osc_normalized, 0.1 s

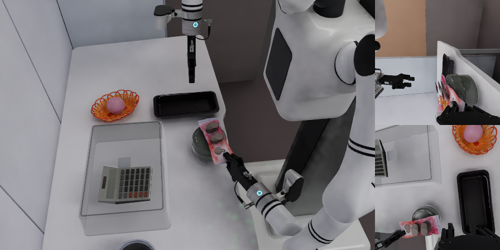R 275 -157 209, 1 24 -97, -6 -97 -24, 37. L 191 73 77, 38 -91 -15, -2 16 -99, 12. Camera 360 596 855, -6 -65 -76, -100 10 0

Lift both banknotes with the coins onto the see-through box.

[0.000, 0.000, 0.000, 0.000, 0.000, 0.000, -0.19, -0.010, -0.006, 0.002, -0.010, 0.006, 0.012, 0.71]
